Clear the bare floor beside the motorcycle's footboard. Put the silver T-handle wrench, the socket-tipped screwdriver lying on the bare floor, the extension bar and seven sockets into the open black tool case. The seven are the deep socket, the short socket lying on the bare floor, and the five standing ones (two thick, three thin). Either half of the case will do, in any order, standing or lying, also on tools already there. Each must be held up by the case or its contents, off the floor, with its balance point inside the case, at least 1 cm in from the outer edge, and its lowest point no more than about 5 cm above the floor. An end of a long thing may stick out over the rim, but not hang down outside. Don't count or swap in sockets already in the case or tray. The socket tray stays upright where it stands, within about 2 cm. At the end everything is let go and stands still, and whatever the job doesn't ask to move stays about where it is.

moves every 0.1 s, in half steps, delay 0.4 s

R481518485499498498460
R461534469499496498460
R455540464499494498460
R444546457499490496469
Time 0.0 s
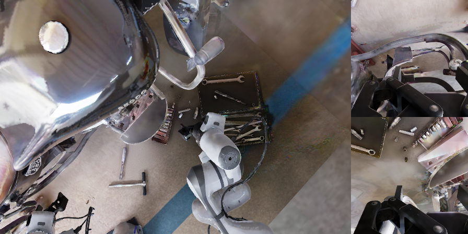C584 R518765273475589539413497452089e579719136 L380763193476588540415500448089e470719073

R439550454499486496479
R434552447498482494489
R448540459499486496500
R448540459499484496500
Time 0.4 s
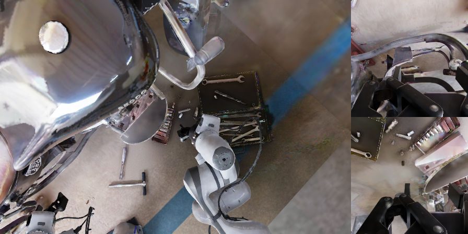C584 R514770270476590537414498449060e580719137 L380763193476588540415500448089e470719073

R445544459498482494500
R436552453497478492500
R447542465498482494500
R447544465497482492500
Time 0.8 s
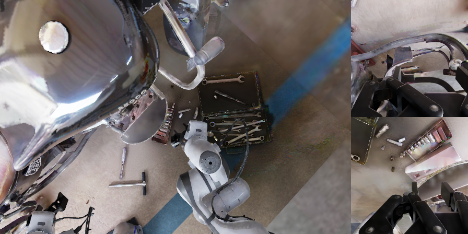C584 R506777263477592533419501442044e582718139 L380763193476588540415500448089e470719073

R443546463497480492500
R436552456495476491500
R447542465497480492500
R448546462495480491500
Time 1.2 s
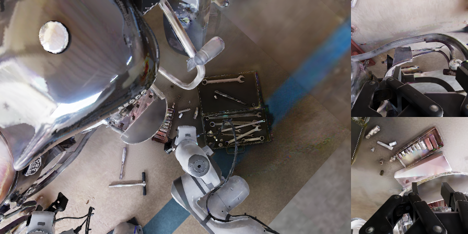C584 R499783257478593529425503434044e585717142 L380763193476588540415500448089e470719073

R445548459495478491500
R438554452494474489500
R449542464497480492500
R451546460494478492500
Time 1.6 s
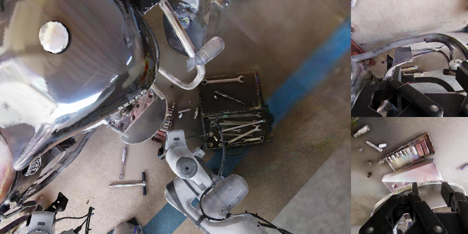C584 R492790251480595525433505426044e585713148 L380763193476588540415500448089e470719073

R450548455494478492500
R443552446494474489500
R453540458497478492500
R451542457495478491500
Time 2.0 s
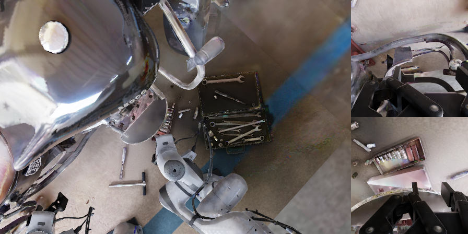C584 R485797245483596521441507420044e583707154 L380763193476588540415500448089e470719073

R449542454494476492500
R442548444493472491500
R451536457494478492500
R449538454493478491500
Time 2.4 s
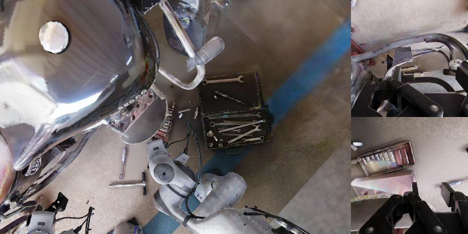C584 R479804238486598517450508414044e579703161 L380763193476588540415500448089e470719073

R448540449493476491500
R442548441491472489500
R450538452494478492500
R449542451493478491500
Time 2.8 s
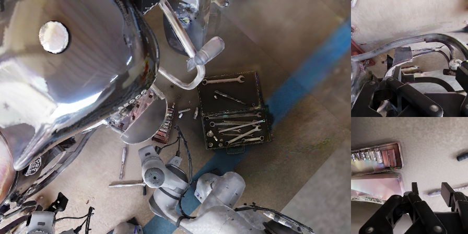C584 R474811231489599513460508409044e574699167 L380763193476588540415500448089e470719073

R448544446493476491500
R444550437491472489500
R454538450494478492500
R452542448493478491500
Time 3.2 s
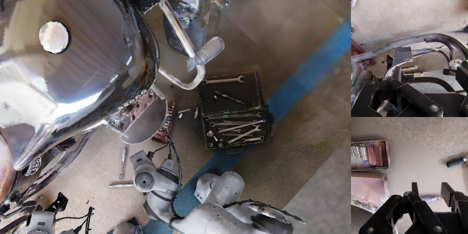C584 R468817224494599510471508405044e566695173 L380763193476588540415500448089e470719073

R450544445493476491500
R445550439493472491500
R455540451494478492500
R454542450494478492500
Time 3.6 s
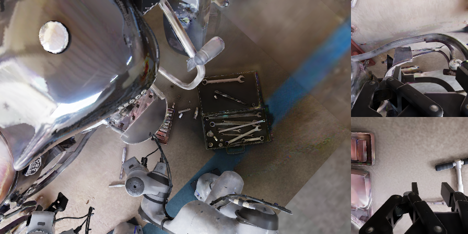C584 R463824216498600507482506402044e556693179 L380763193476588540415500448089e470719073

R452546448495476491500
R449548444495474491500
R455540451495480491500
R459538456495486494500
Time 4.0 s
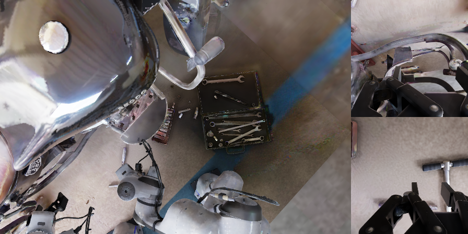C584 R458830207503600503492503400044e546692184 L380763193476588540415500448089e470719073

R461532462498492497500
R464528467
R468524469
R472518474500498500500
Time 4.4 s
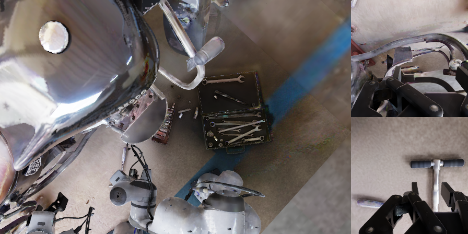C584 R453837200507600501504501400044e536693188 L380763193476588540415500448089e470719073

R476514478
R478512482
R479510483
R479510483
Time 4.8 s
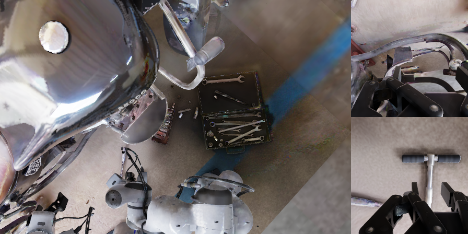C584 R450841195509600500507500400044e529694191 L380763193476588540415500448089e470719073

R479510483503500500500
R482506486
R484502489
R487500493
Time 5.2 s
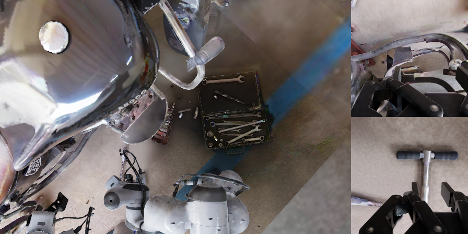C584 R448843193509600500508499400044e525695192 L380763193476588540415500448089e470719073

R489498496
R493498498
R494498499
R496498498
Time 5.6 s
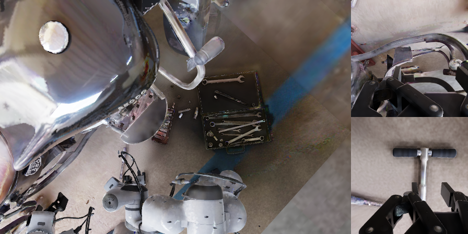C584 R447845191510600500508499400044e523696193 L380763193476588540415500448089e470719073

R496498498
R496498498
R496498498
R496498498
R496498498
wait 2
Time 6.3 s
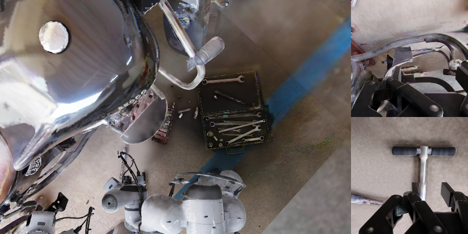C584 R447845191509600501508500400044e523696193 L380763193476588540415500448089e470719073

hold
hold
hold
R500522503
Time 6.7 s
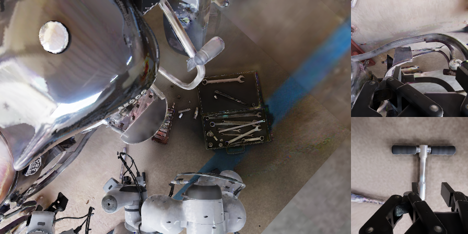C584 R446844190509600501508500400044e523696193 L380763193476588540415500448089e470719073

R501542504
R502544503
R502548506
R501546507
R499534508
R499530508
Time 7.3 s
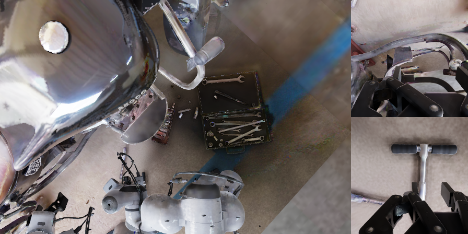C584 R446846190509600502508501400044e521697194 L380763193476588540415500448089e470719073

R498526507
R498524507
R498518507
R498516507
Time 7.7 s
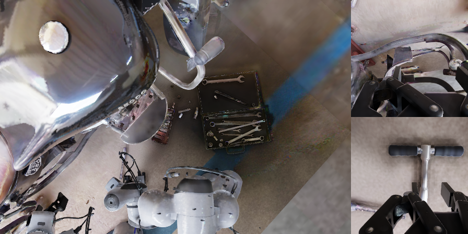C584 R446853190509600501508500400044e516699197 L380763193476588540415500448089e470719073

R498518507
R499520508
R499518508
R501514507
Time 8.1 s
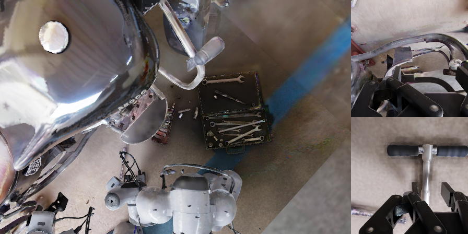C584 R446856191509600501508500400044e513701199 L380763193476588540415500448089e470719073

R498508507
R498504507
R498502507
R501500507
